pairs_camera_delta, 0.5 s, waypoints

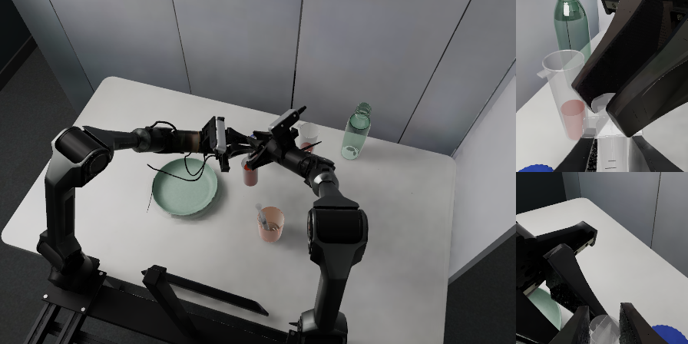R -9 -88 1111, -67 -40 62, 72 -56 42, 17. L -25 -72 1140, 95 4 31, 14 84 -52, 16. Camera 1119, 0 -52 -85

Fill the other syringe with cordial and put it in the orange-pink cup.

R: position x=+2 y=-15 z=-24 grip=-17 | L: position x=-1 y=+4 z=+7 rotation rx=+0.0 ry=+0.2 rz=+0.2 grip=-16
